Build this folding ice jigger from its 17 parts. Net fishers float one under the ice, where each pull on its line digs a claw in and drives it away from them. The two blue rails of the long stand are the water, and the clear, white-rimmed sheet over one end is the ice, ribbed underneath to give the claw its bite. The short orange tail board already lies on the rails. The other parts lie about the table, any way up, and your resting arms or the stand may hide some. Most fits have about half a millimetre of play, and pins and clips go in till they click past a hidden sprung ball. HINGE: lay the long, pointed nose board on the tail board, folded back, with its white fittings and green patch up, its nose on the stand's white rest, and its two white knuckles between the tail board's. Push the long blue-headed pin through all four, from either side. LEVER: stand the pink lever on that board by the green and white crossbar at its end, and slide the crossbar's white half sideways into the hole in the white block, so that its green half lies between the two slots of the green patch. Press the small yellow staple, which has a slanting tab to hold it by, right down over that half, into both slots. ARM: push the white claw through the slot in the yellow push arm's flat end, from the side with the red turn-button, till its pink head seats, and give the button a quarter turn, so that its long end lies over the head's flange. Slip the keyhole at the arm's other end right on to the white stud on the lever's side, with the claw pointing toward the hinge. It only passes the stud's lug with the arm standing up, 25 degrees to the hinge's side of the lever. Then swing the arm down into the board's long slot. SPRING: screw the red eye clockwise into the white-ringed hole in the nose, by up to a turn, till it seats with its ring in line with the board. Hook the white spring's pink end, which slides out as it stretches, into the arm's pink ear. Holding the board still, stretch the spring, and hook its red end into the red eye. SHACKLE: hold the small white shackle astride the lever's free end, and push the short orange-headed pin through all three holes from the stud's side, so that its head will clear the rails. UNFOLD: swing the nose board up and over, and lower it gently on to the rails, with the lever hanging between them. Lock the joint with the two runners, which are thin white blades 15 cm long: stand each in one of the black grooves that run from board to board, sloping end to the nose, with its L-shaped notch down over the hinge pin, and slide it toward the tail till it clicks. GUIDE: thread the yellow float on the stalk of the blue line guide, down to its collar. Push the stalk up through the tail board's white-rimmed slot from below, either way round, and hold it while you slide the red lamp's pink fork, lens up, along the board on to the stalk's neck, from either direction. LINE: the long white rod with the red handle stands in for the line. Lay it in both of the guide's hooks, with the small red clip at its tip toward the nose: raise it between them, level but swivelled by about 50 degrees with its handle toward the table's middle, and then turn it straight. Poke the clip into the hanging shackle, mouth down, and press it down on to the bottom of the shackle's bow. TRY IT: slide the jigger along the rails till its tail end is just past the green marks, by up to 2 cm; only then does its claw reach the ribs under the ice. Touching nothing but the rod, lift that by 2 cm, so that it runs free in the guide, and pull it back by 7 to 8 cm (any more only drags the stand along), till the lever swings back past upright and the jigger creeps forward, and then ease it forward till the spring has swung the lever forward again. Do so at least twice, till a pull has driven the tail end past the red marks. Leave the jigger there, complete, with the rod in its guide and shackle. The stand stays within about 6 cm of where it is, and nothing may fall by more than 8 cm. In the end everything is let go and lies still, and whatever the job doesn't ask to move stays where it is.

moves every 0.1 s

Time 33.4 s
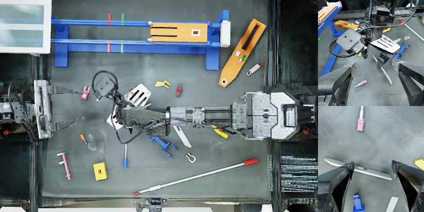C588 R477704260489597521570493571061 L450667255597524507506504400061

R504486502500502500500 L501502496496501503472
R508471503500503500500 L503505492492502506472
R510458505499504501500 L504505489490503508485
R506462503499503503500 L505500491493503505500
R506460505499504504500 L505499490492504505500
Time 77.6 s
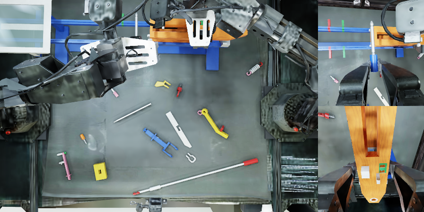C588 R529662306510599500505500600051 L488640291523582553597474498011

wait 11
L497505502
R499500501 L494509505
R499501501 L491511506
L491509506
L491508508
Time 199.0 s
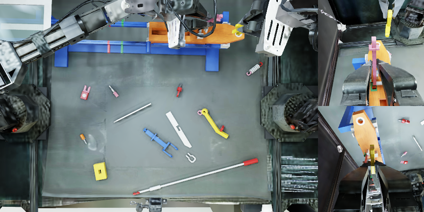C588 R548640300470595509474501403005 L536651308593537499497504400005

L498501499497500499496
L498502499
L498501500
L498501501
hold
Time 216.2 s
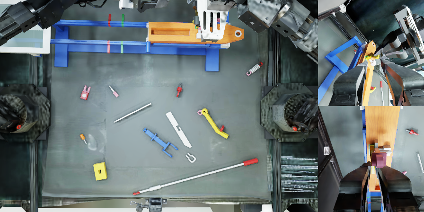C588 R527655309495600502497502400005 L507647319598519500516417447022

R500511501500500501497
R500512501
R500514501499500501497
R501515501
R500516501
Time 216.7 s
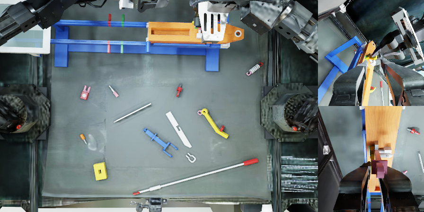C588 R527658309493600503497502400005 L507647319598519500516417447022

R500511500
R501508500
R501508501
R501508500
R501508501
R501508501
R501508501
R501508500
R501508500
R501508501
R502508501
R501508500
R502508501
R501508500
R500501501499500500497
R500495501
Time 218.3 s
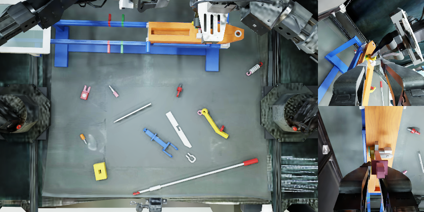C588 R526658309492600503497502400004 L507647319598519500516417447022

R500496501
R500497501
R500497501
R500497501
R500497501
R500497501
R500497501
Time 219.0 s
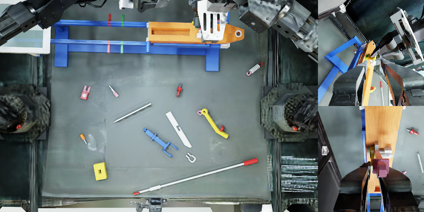C588 R527658309493600501498501400004 L507647319598519500516417447022

R500497501
R500497501
R500498501
R499498501
R500498500
R500498501
R500498501
hold
hold
R500498501
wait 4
R500498500501500501514
R499497501501500501511
R500497501501500501507
hold
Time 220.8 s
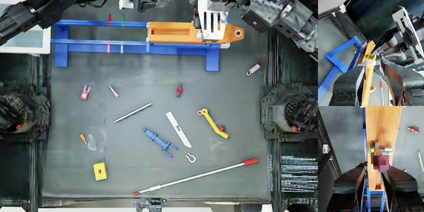C588 R526657310492600502497502400015 L507647319598519500516417447022

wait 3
R502486500 L500501486502503502510
R503472500 L502503470504506504510
R504463500501500501500 L504503459506508505506
R502475500 L504503467504506504500
R501489500 L504506468505506505500
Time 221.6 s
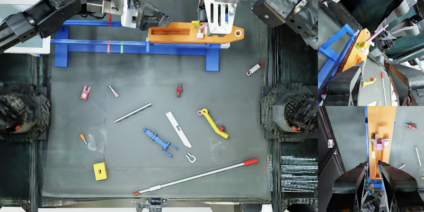C588 R527646310490599503497503400015 L509647307597524493516421440032

R500498500 L503508466506507506500
L504509460507509507500
L504506471505507505500
L504507472506507506500
L504510468508508507500
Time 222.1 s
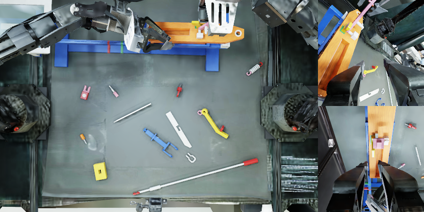C588 R527645310490599503497503400015 L510650293593534485515429432032

L505509466509508507500
L507509461510510507500
L507509461511511507500
L507506469510509506500
L508507469511510506500
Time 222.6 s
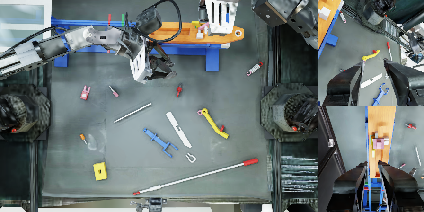C588 R527645310490599503497503400015 L512655277585547477512441420032

L509508467512511506500
L508507474510509505500
L509511471511510505500
L510514470513511506500
L509511477509509505500
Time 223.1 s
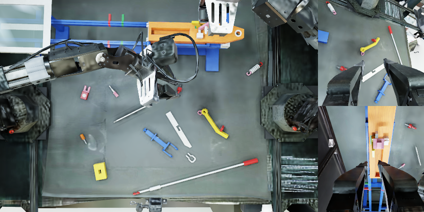C588 R527645310490599503497503400015 L515658265577558474504455411032

L510511474511510505500
L511514474513511506500
L513518470516513506500
L513518467517514506500
L513518470517514505500
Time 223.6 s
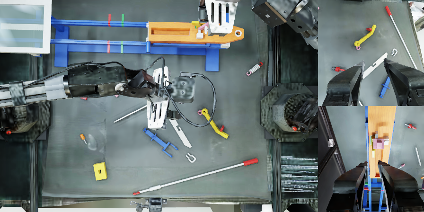C588 R527646310490599503497503400015 L519665251565571473488475404032

L513517473517514505500
L514519478517514504500
L514517480518514503500
L515518482518513503500
L514518483518514502500
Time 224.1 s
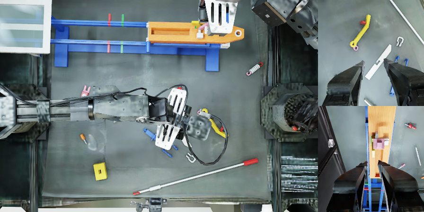C588 R527646310490599503497503400015 L523674241553582480467498405032

L515519484518514502500
L515519486518514501500
L515519490518514500500
L515519492518514500500
L516519495518514499500
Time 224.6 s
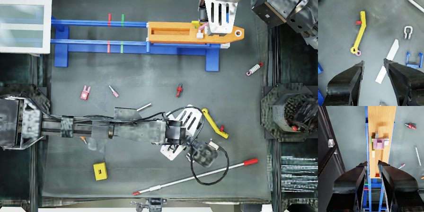C588 R527646310490599503497503400015 L528683236547588492447521418032

L516520496518514498500
L516518500518514497500
L517519501518514497500
L517520506518514496500
L517521511517513496500
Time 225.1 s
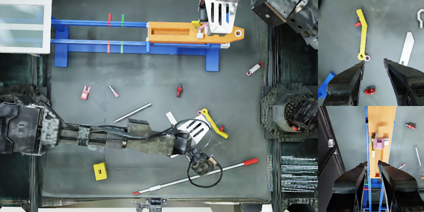C588 R527646310490599503497503400015 L533693237548588506432541440032

L513513508511509496500
L511512508507505497500
L509514508505503498500
L509515509504503499500
L508513509503502499500
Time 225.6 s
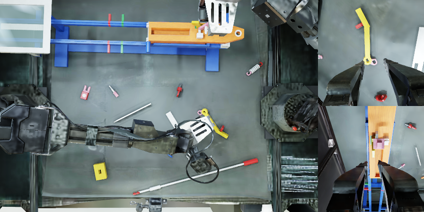C588 R527646310490599503497503400015 L537699239550586510427548451032

L508509508503501499500
L508507510502501498500
L509505511502501498500
L509505510
L509505510502500498500
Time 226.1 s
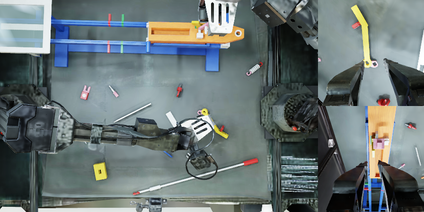C588 R527646310490599503497503400015 L538703241550586511426549455032

L508502509
L507499507
L506498506
L505497507
L506496506
L505497506
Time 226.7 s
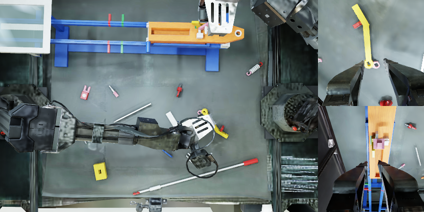C588 R527646310490599503497503400015 L539703242551585512426550456032

L504498505
L502499503
L502499501
hold
hold
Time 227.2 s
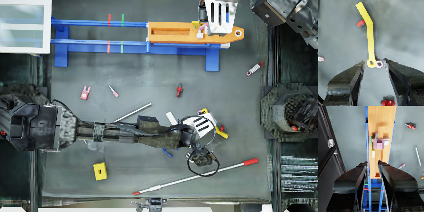C588 R527646310490599503497503400015 L540703243552585512427552455032

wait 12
L504507502
L509513503
L510515504
L509512504501499500500
L508509505
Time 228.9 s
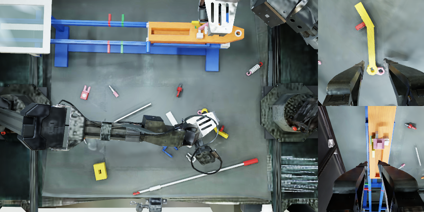C588 R527646310490599503497503400015 L543708244552585513427552455032

L506508503
L505506502
L505506503
L505506503
L505505504
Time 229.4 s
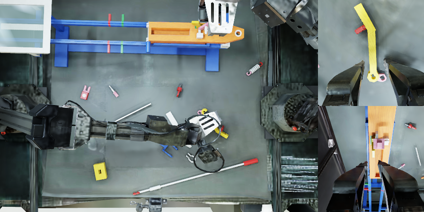C588 R527646310490599503497503400015 L546711244552584513427552455032

L502504504
L501501502
L500501502
L499502502
L500500503
L500501503
L499502502
L500501502
L499502502
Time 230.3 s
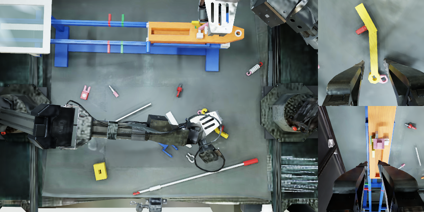C588 R527646310490599503497503400015 L546711244552584513427552455032

L500501502
L499502502
L499502501
hold
L499502502
hold
hold
L500501502
L500501502
L499502501
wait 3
L500500501500500500468
L500501501500500501468
L500498498500500500483
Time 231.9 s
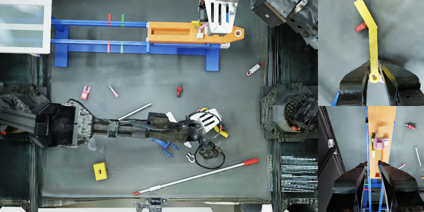C588 R527646310490599503497503400015 L546712247551585514427551454011

L500497493500501500490
L501497493500501499490
L500499493500501500490
L500498494
L500498494
L501497494
L501498495
L501499496
L501499498
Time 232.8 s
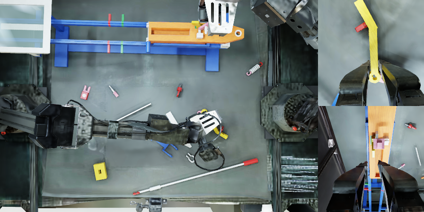C588 R527646310490599503497503400015 L546712245551585514427551455011

L501498500
L501499503
L501498502
L501499503
L501498502
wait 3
R494499495502495499515 L495486500499499500490
R489498490503490498515 L488473501498497500490
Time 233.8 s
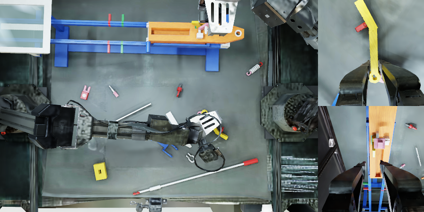C588 R527645310490599504499504400025 L545711245551585513427551454011

R484498486505487497509 L484460501498496500490
R482501484505486497500 L475464500496495499490
R482504484505486497500 L466472500495493499490
R484505487505487497500 L460479499494492499490
R488504491504491498500 L471485498496495499490
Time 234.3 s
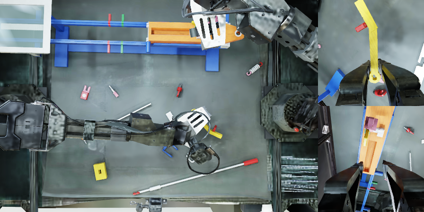C588 R521645304493599510518511402030 L534698246551585513434549443011

R488504491504490498500 L471487498496495499490
R487506490504489497500 L466486497495494500490
R483508487505487497500 L461482497495493500490
R487506489504490498500 L471488497497496500490
R488505490504490498500 L470488497496496500490
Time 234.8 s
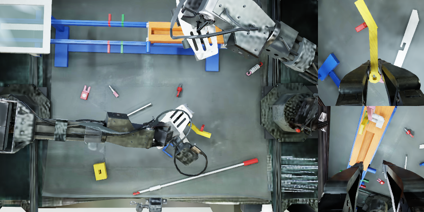C588 R516647300493599515533516407030 L522691245552585512441545433011

R488507490504489497500 L465489497495494500490
R485509488505487496500 L459485497494492500490
R488507490504490497500 L470491497496495500490
R488506490504490498500 L470492497496496500490
R487507489504488498500 L465492498495494501490
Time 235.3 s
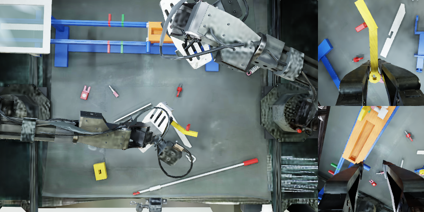C588 R511649296494598519548519414030 L509684245553584510450541424011

R485509488505487497500 L459489497494493501490
R488508490504490498500 L470494498496495501490
R489509490504490497500 L469494498497496502490
R488510490504489497500 L464494498496494502490
R486512488505487496500 L459491498494493502490
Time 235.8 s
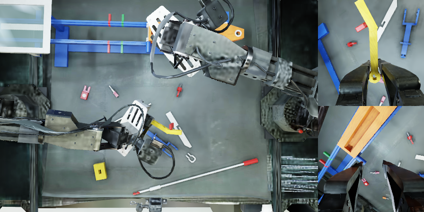C588 R506652292494597524561523424030 L495677244553584509459535415011

R490510490504490497500 L470496498496496502490
R490511490504490497500 L470497498496495502490
R489512489504488497500 L464497498495494503490
R487515488505486496500 L459494498495493503490
R491512490504490496500 L470498498497496503490
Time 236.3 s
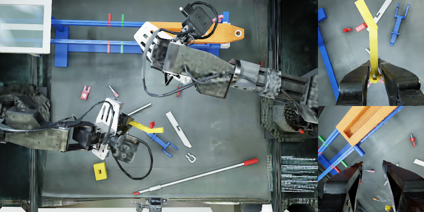C588 R501655288492596528573525437030 L482670244554584507469528409011

R492513490504490496500 L470500498497496503490
R491514489505489496500 L465498499495494503490
R488516487505487496500 L460495498494493503490
R491514489504490496500 L471499498496496504490
R492514490504490496500 L471501498497496504490
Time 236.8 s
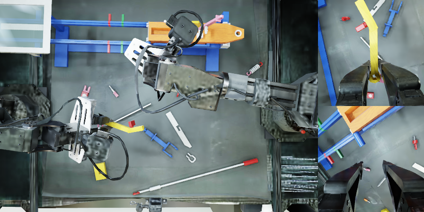C588 R497659284490594532582526449030 L469663243554584505478520404011

R491516490505488496500 L466500499496494504490
R489517488505486495500 L461496499495493504490
R492514489504490496500 L472500499497496504490
R492513490504490496500 L473501499497496504490
R491515490505489496500 L468500499496495505490
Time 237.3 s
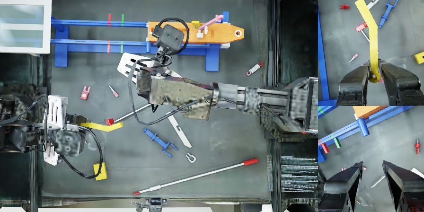C588 R492663281489593536590525464030 L455657243555584503488511401011

R489517488505487496500 L462497498495494505490
R492514490504490497500 L473501499498496505490
R492514490504490497500 L474501499498496505490
R491516491505488496500 L469500499497495506490
R489518488505486495500 L464496500496493505490
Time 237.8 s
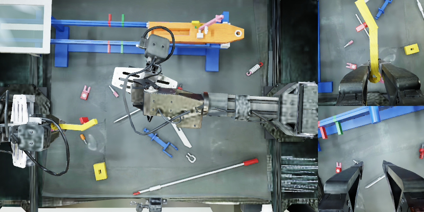C588 R488668277486591539595523481030 L441651242555584501499502400011

R493514490504490496500 L475501500498496505490
R490517488505488497500 L489506499501499505490
R486521486507483496500 L498510500502500505490
R483527482508480494500 L501510500503501505490
R482529480509479494500 L502509500503501504490
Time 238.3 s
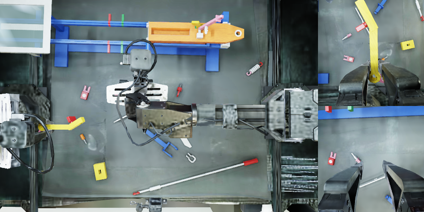C588 R482676272481588543598519504030 L436649242554584500502499400011

R482528481509479495500 L502510500503501504490
R482528481509478495500 L502510500503501504490
R482529482509479495500 L502508499502501503490
R482531481509479495500 L501507499501501503490
R484532482509479495500 L500505500
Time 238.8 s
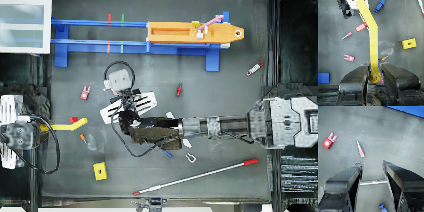C588 R473688265473584546593510536030 L436651242552586501501500400011

R485529483508481496500 L500503501
R489522486506486496500 L500502501
R492520493504490497500
R492517497503493499500
R492513498503494500500
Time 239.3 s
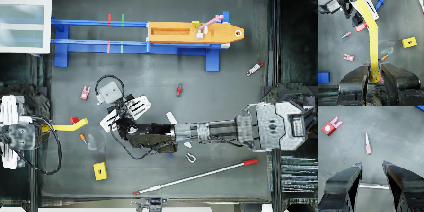C588 R469698262469583547586503551030 L436651241551586501501501400011

R495512499502495499500
R495509499502496499500
R496507499502497500500
R495505500502497500500
R494503499502496501500
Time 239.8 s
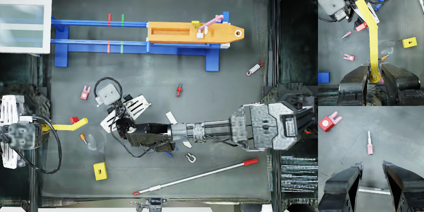C588 R467703262469583547584501555030 L436651242551586501501501400011

R494504500502497500500
R495501499502497501500
R497499500
R497497500
R498497500
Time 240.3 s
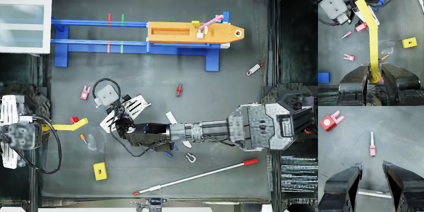C588 R466705262467582547582500557030 L436651242551586501501501400011

R500497500
R499497500
R499497499
hold
R500498499
R501499499
R500498498
R500499498
R500498499
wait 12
R498505504
R495511508499500500500
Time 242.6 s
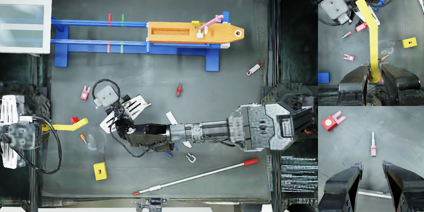C588 R466704261466582547582501558030 L436651242551586501501501400011

R495515510
R494518511
R495517513499500499500
R495517513
R496515512
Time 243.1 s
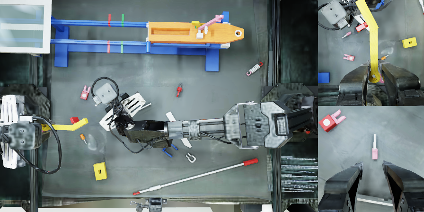C588 R464708263466582546581501559030 L436651242551586501501501400011

R496514511
R496513510
R495513510
R497512509
R497509508
